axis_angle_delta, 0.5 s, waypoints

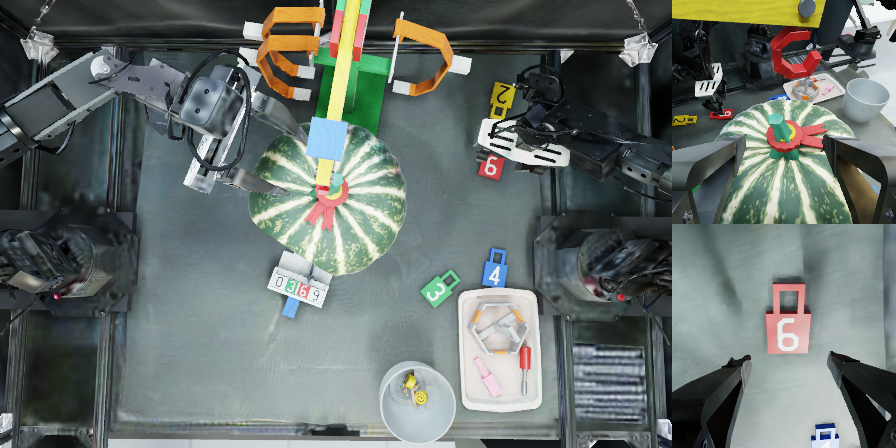R 190 -302 52, 1 0 -100, -26 -96 -1, 61. L 122 54 309, -34 -83 -44, -93 38 1, 62. Camera 0 -2 853, 9 0 -100, 1 -100 0

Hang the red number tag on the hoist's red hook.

right position: -1.0 -0.2 -4.1; rotation: -0.45 0.82 -0.36 1.2; gripper: 6.2
left position: 0.1 0.1 0.0; rotation: 0.27 0.38 0.89 0.3; gripper: 6.3
